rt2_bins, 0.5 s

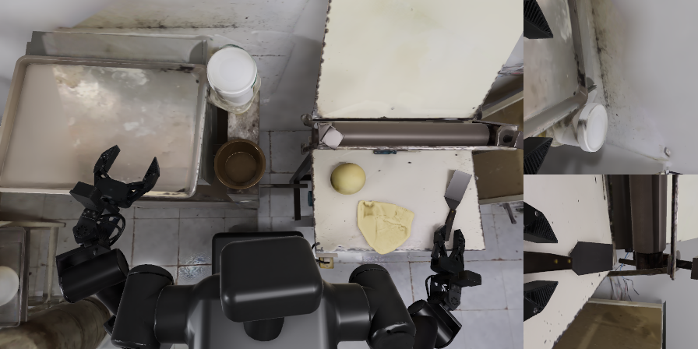R 143 -680 24, 90 -36 -25, -37 -93 0, 44. L 369 325 298, 92 -28 -28, -30 -95 -1, 103. Camera 158 11 1068, 18 -2 -98, -1 -100 2

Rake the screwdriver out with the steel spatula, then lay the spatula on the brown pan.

0 128 128 126 128 127 130 255 128 128 128 128 128 128 0
